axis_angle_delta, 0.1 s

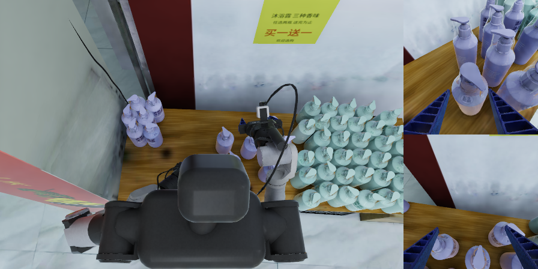R 438 -224 354, 79 12 -60, 15 -99 -1, 103. L 270 10 204, 61 -61 -50, -70 -71 0, 62. Camera -40 3 1474, 34 -1 -94, -1 -100 0

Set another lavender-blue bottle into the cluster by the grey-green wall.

left position: 1.6 -1.6 -1.6; rotation: 0.63 -0.75 0.21 0.2; gripper: 6.3
